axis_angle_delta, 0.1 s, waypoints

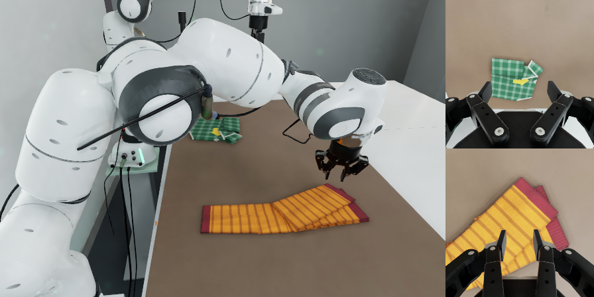R 680 -136 110, 9 30 -95, 94 -33 -1, 40. L 526 411 342, -4 -1 -100, 1 -100 1, 88. Camera 297 -800 595, 7 87 -49, 100 -8 0

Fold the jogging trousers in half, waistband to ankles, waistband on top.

right position: 1.5 1.5 -0.8; rotation: -0.42 -0.22 0.88 10.2; gripper: 4.0
